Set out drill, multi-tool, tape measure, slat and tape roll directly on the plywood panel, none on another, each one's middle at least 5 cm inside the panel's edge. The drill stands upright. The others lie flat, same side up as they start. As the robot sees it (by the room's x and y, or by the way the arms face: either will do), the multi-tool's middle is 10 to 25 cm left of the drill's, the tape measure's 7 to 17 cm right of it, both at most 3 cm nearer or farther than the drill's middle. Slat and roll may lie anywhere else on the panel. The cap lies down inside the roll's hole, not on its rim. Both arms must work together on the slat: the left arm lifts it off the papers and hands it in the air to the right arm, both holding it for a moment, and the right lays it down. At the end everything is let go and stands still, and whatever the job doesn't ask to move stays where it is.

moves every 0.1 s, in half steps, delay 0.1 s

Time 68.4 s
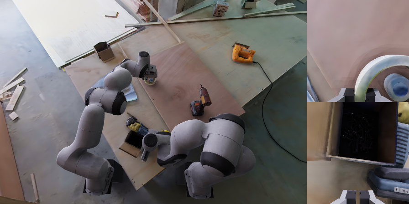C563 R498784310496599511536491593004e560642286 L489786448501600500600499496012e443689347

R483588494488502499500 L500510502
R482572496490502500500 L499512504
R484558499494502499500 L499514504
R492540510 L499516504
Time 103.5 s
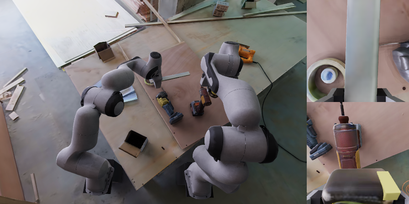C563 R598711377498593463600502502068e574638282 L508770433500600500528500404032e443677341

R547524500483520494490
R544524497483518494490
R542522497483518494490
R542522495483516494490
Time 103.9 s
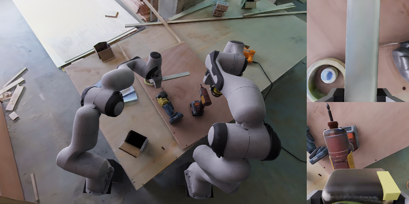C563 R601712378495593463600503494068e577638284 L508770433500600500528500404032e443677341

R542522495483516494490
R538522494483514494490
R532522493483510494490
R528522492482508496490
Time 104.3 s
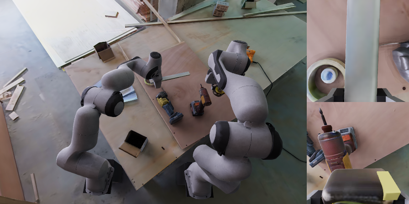C563 R603712379493593463599503489068e579638285 L508770433500600500528500404032e443677341

R525522489483506494490
R525522489483506494490
R525522489483506494490
R520520492486504497490
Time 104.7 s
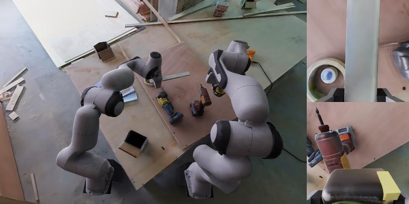C563 R605713378494592460599501488068e581639286 L508770433500600500528500404032e443677341

R515518499490502500490
R506510501
hold
R496496499
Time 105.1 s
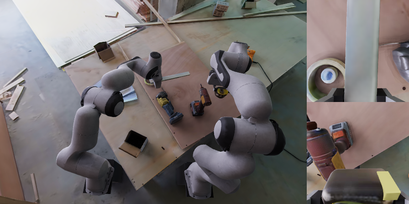C563 R607715378493590456599501486068e584639288 L508770433500600500528500404032e443677341

R495494497
R495494497
R497496495
R499496494
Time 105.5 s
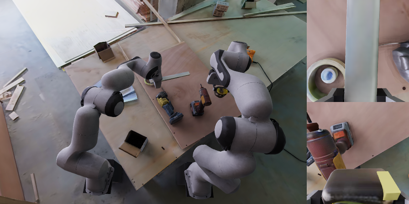C563 R607715378494589456599501487068e584639289 L508770433500600500528500404032e443677341

R502498492
R502498492
R502498492
R499498494
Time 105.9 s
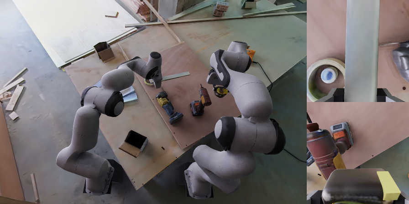C563 R607715378494590456599500487068e584639289 L508770433500600500528500404032e443677341

R499500494
R499502494
R499504496
R499506496
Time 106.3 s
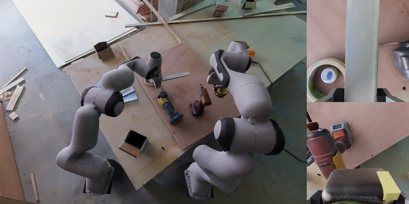C563 R607714378494590456599500487068e583639288 L508770433500600500528500404032e443677341

R500504500
hold
hold
hold
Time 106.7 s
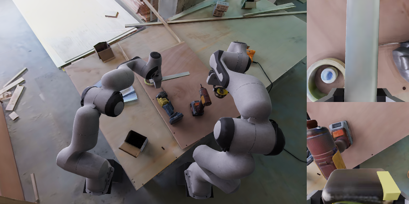C563 R607715377494589455599500487068e583639288 L508770433500600500528500404032e443677341

hold
hold
hold
hold
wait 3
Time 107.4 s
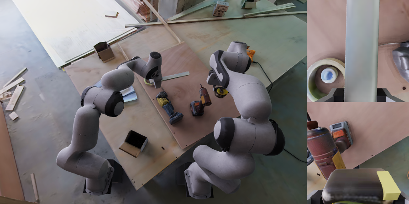C563 R607715377495590456599500487068e583639288 L508770433500600500528500404032e443677341

hold
R523518507500516500490
R544536516500532500490
R544536516500534500490
R545560518499538504490
R540578523497542505490
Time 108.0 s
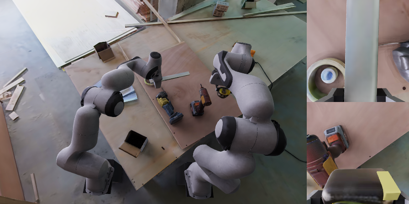C563 R612717378492591458597498477068e585640289 L508770433500600500528500404032e443677341

R532580523497540505490
R524590524497540505490
R520596523499540506490
R516600520499542506490
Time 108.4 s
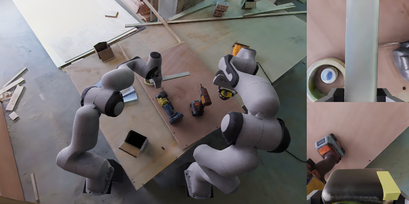C563 R619727380486591460592498461068e592641293 L508770433500600500528500404032e443677341

R507578516498532508490
R503580513498532508490
R501586513498532508490
R501596515499534506490
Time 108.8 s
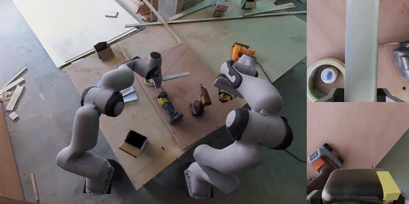C563 R622739381480591463586498449068e597643296 L508770433500600500528500404032e443677341

R497582512497530505490
R494588511496528507490
R494592511496530507490
R494602511499532506490
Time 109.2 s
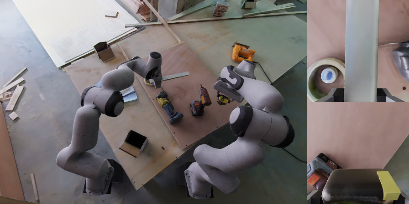C563 R624750382476591466580498440068e602646299 L508770433500600500528500404032e443677341

R492586508497526505490
R488590508496526507490
R486594509496526507490
R485600511497528505490
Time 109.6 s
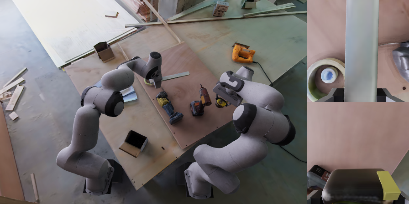C563 R625764382472591469572499431068e608650303 L508770433500600500528500404032e443677341

R486586509497524505490
R484582509497522505490
R482572508497520505490e519530537
R482564508497520503490e515528534
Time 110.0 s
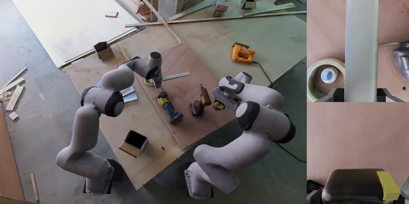C563 R626775383468591473566500425068e612653307 L508770433500600500528500404032e443677341

R480558508495518503490
R478542507495516503490
R478538507495512505490
R480534508497510505490
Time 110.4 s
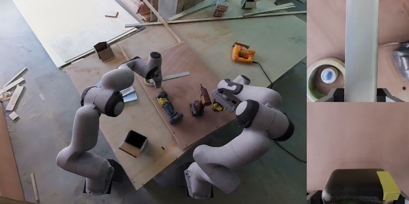C563 R626780383468591474563500422068e614655309 L508770433500600500528500404032e443677341

R482536508497510505490
R482536508497508503490
R482534506495508503490
R480534506495508503490
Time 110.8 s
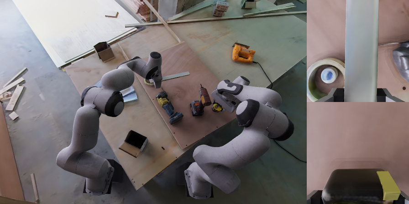C563 R626782383467591474563500422068e615656310 L508770433500600500528500404032e443677341

R480536506495508503490
R482532506495508503490
R482528506495508503490
R484522507495506503490
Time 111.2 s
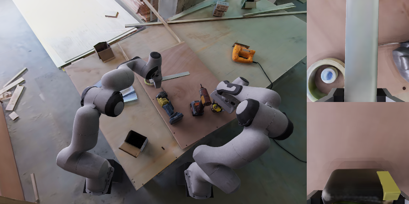C563 R626784383467591474562501422068e616657311 L508770433500600500528500404032e443677341

R484520507495506503490
R484518507495506503490
R486516507495506503490
R490512508
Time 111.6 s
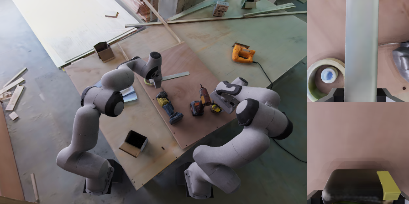C563 R624786382466590473561500421068e616658311 L508770433500600500528500404032e443677341

R496506509
R500500508
R501500504
hold
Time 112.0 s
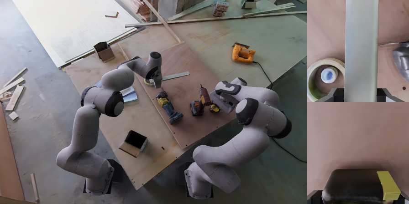C563 R624787384465590473560500420068e616659313 L508770433500600500528500404032e443677341

hold
hold
hold
R500500498500500500514
R500500498500500500511
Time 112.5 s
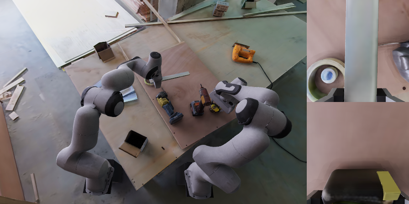C563 R624787384465590473560500420068e616659313 L508770433500600500528500404032e443677341

R500500498500500500511
R500500498500500500506
hold
hold
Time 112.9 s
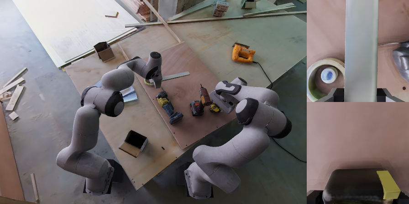C563 R624787384465590474560500420076e616659313 L508770433500600500528500404032e443677341

hold
R505484503
R513468507
R518452512
R522440513
R522432513502500498500
R522426513503502495500
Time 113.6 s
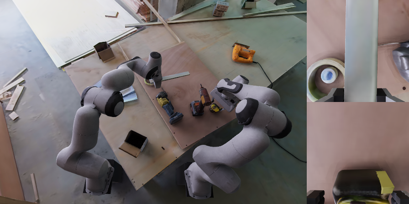C563 R626782387464590474559500419076e616659312 L508770433500600500528500404032e443677341

R505414534506508489496
R488404557507512485500
R468410571507512485494
R455420576505510487500
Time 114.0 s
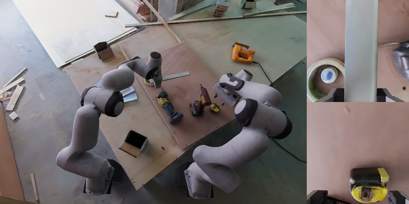C563 R627771395468592480555501416069e613656311 L508770433500600500528500404032e443677341

R451434573505508489500
R464454552502506492500
R467460550502506492500
R466464554502506492500
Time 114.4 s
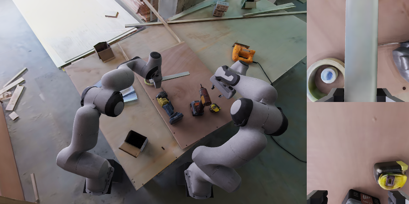C563 R620764405471594483552500415069e609656313 L508770433500600500528500404032e443677341

R462462563502508490500
R466470554502506492500
R461474557502506492494
R458478560502506490494
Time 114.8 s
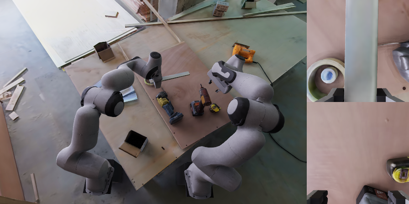C563 R614758415474596487548501412066e606656315 L508770433500600500528500404032e443677341

R453478567503506488500
R461484555501504488505
R458486554501504486500
R454488553501506484500
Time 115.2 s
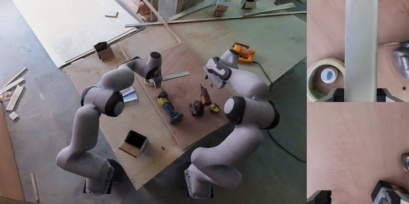C563 R606755422475596490544502410060e604657318 L508770433500600500528500404032e443677341

R448486558502506482500e470516532
R458488550503504484500e474514527
R452492549504504482500
R449494548504506482500
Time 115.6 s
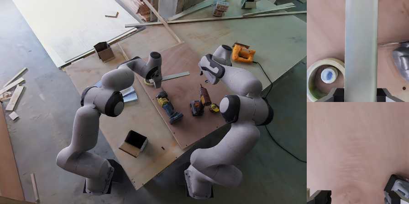C563 R596752430479597492541501409060e600659322 L508770433500600500528500404032e443677341

R440496550504508480500
R454498543504506482500
R448500542506506483500
R444502541506506483500
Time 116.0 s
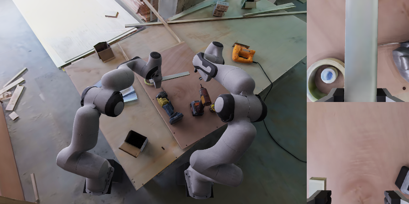C563 R585751435483598493537499407060e595661325 L508770433500600500528500404032e443677341

R435504543506506483500
R449504538506504483500
R444506539508504483500
R446506540507504485500
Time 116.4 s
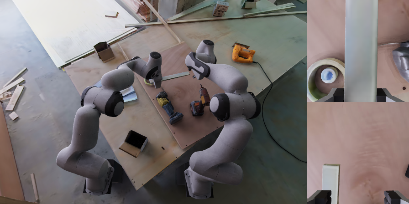C563 R575752439487599494534499406060e592663328 L508770433500600500528500404032e443677341

R446506540507504485500
R453504537507502485500
R467504532507502487500
R478506528507504487496
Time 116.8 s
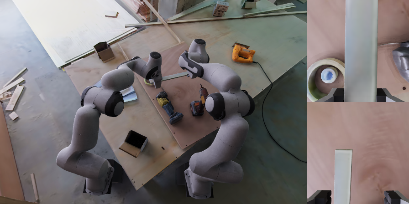C563 R566753442490599495531499405060e588665331 L508770433500600500528500404032e443677341

R486506526507504485500
R489506524507504485500
R489506522507504485505
R489506522507502487505
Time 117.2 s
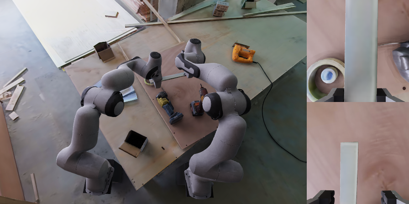C563 R561754444493600496529498404054e585667332 L508770433500600500528500404032e443677341

R491504523507502487500
R493504523507502487500
R493504521507502487500
R498502518506502489500
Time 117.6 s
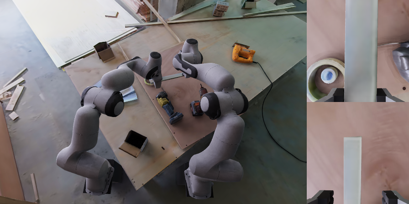C563 R558755445495600497527498404055e583668333 L508770433500600500528500404032e443677341

R502500517506500489500
R507498516506500491500
R509498514506498491500
R509498514506498491500
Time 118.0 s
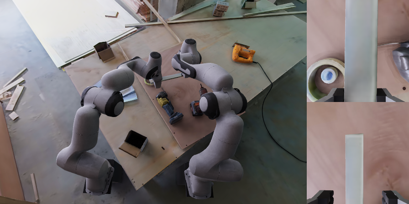C563 R558755445496600497526498403055e583668334 L508770433500600500528500404032e443677341

R509498514506498491500
R506498511506500493500
R502500509
R499500504
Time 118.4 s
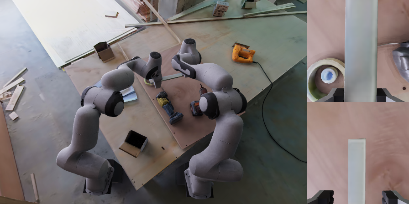C563 R559755447499600499526499404055e583669334 L508770433500600500528500404032e443677341

hold
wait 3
R502520498
R502538498
R500546498
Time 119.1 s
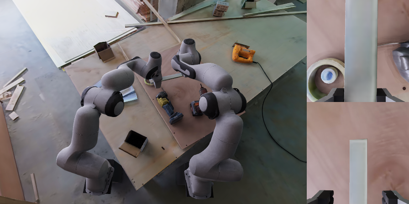C563 R559756447500600500526500404055e582670335 L508770433500600500528500404032e443677341

R501550496
R499544496
R499534494
R499526494
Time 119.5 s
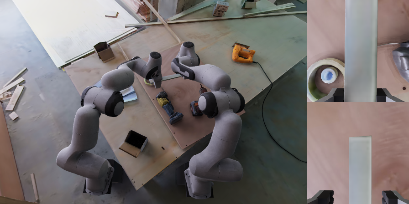C563 R559763448500600500526500404055e583672337 L508770433500600500528500404032e443677341

R500518492
R500516492
R502518492
R502520492
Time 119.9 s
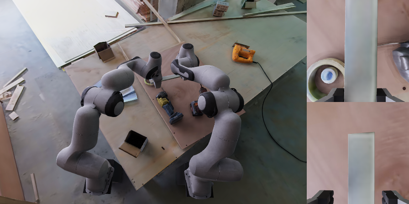C563 R559766448500600500526500404055e583674338 L508770433500600500528500404032e443677341

R502518490
R500512490
R500506490
R500502490
